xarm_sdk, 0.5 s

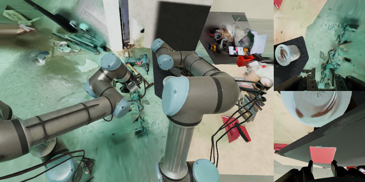R 585 -343 179, -8 -78 -62, 100 -3 -9, 46. L 427 1 210, 23 -35 -91, -48 77 -42, 34. Camera -117 1 966, 57 -1 -82, 2 -100 2
right.set_servo_cartesian([585.2, -343.3, 179.2, -172.1, 50.9, 94.4])
right.set_gripper_position(445)
left.set_servo_cartesian([427.0, 0.5, 209.6, -155.1, 0.2, -148.0])
left.set_gripper_position(333)

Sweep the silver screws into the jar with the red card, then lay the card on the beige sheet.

right.set_servo_cartesian([590.1, -306.4, 184.0, -173.4, 53.1, 104.9])
right.set_gripper_position(54)
left.set_servo_cartesian([427.0, 0.4, 209.6, -155.1, 0.2, -148.0])
left.set_gripper_position(336)
